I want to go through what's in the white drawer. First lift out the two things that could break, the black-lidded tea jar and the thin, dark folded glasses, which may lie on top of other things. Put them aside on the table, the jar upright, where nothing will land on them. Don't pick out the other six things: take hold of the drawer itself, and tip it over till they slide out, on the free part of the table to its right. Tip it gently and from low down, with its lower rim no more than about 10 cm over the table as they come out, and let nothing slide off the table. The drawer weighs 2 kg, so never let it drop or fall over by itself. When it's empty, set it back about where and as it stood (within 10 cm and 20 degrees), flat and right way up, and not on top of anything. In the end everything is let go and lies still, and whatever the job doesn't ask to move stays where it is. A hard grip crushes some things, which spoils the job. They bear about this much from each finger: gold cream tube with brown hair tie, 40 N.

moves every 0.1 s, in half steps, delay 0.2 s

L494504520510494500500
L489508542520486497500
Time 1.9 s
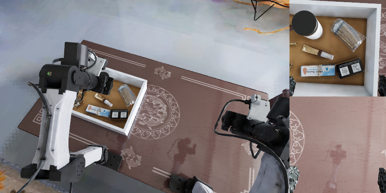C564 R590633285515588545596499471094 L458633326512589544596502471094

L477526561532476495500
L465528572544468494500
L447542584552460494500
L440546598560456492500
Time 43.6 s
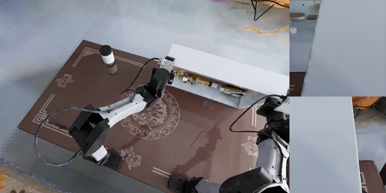C564 R644645315536522591593500463014 L533645359536518592593500464014

R464508430547490481490 L456512416541492482490
R466520434540492485490 L457524420536494486490
R480518457529496493490 L472524443523496495490
R493516477518498500490 L484522465513498501490
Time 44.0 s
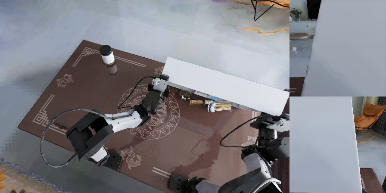C564 R640649304536499593593500464014 L528648346536497593593500464014

R504500499510500506490 L495508489505500505490
R511490512506500507490 L502498502502500508490
R519476529506500507490 L509482521502502508490
R525460546508502506490 L520468532502502508490
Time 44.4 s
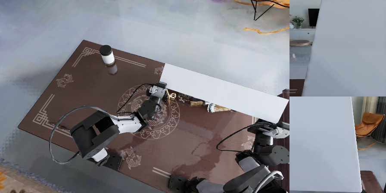C564 R639651300536492593593500464014 L527650342535490593594501465014

R532446558508502506490 L524454550503502505490
R534434566512502506490 L526442558505502505490
R536422570513502503490 L526432560509502502490
R535412570517502502490 L528422561513502501490
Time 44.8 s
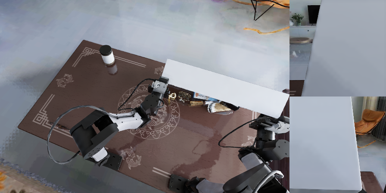C564 R641650306536496593593501464014 L529648348535494593594501465014

R535402574520502499490 L529416563516502498490
R536392576524502497490 L530408567518502498490
R534384576525500494490 L525404566519502496490
R531374573529500491490 L523398563521502493490
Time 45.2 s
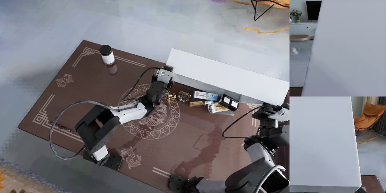C564 R646648317536502593593502464014 L534645359536499593593502464014

R521370557532498489490 L515396546524500490490
R514366542538498485490 L507394531528500487490
R503368524539496483490 L501400512527500485490
R501368514539496483490 L500400500529500485490
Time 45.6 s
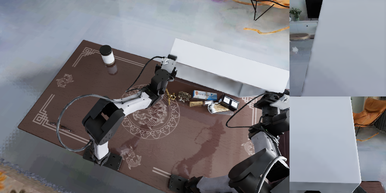C564 R649647327536506593593503464014 L538642370535501594593503465014

R500370508539496483490 L497402497529500485490
R500370508539496483490 L497402497529500485490
R500370508539496483490 L497402497529500485490
R500370508539496483490 L497402497529500485490
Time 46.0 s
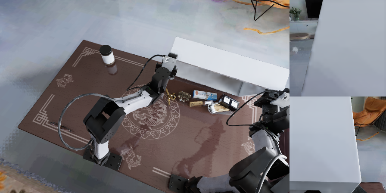C564 R650647329536506593593503464014 L538642371535502594593503465014

R497370507539498483490 L497406495527500485490
R497372503539498481490 L497414495525500484490
R495374497538498479490 L494422493523500484490
R497378495538498479490 L494432491521500483490
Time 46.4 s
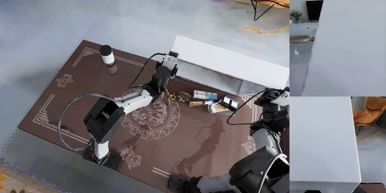C564 R650646330535507593593505465014 L538639372535499594594505465014

R494388493536500479490 L494442491517500484490
R494398491534500480490 L494452491515500486490
R494404491532500480490 L494460491511500487490
R494408491530500481490 L496464491509500488490
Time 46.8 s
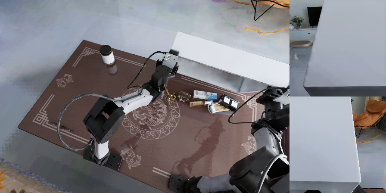C564 R651643331535504594594506465014 L538635372535494594594506466014

R494412491528500479490 L496468491508500488490
R494416491526500480490 L496472493506502488490
R494420491526500480490 L496476493506502488490
R494420491526500480490 L496476493506502488490
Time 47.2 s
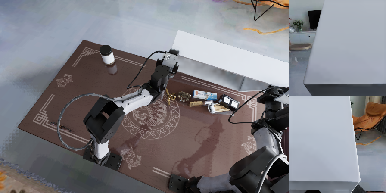C564 R651641331535502594594506465014 L538633372535492593594506466014

R494422491524500480490 L496478493506500488490
R494424491524500480490 L495478495504500491490
R494426491522500481490 L495480495504500491490
R494428491522500481490 L495480495504500491490
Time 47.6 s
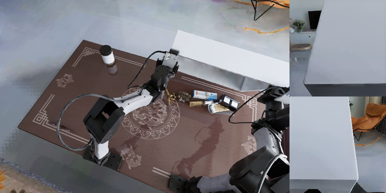C564 R651641331535501594594507465015 L538633372534491593594506466014

R494430491522500479490 L497482495504502491490
R494432491522500479490 L497484497504502491490
R494434491520500479490 L497486497504502491490
R494436491520500479490 L498488498504502491490
